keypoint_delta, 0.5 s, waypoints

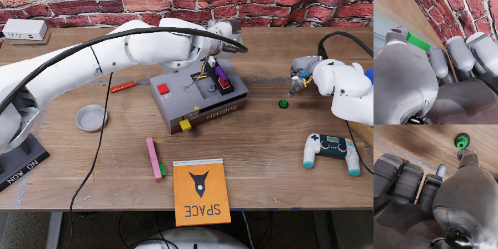R 333 797 629, 10 99 -5, -34 -2 -94, 30, tips -60 -145 234, -57 -182 234, -28 -144 134, -8 -148 132, 10 -153 129. L 57 621 648, -37 46 81, 91 0 42, 38, tips -69 143 220, -70 192 220, -32 146 134, -10 144 129, 6 152 117. Camera 880, 0 85 53, 100 0 0

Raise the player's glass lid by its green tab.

R492515499494501511494502501t500500500i500500500m500500500r500500500 L469497574485464511497464515t500500500i500499500r500500500
